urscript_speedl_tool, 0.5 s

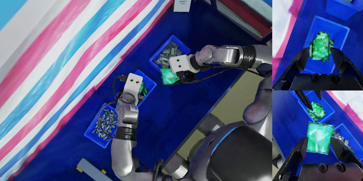R 137 784 172, -56 80 -21, -24 9 97, 58. L -9 831 119, 16 89 43, 95 -1 -33, 56. Camera 890, 0 99 14, 100 0 0

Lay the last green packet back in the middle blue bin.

speedl(in_tool([0.094, -0.006, 0.070, 0.19, -0.08, -0.41]), a=5) # right
rq_move(200) # right
speedl(in_tool([-0.056, -0.008, -0.106, -0.06, 0.17, -0.28]), a=5) # left
rq_move(54) # left
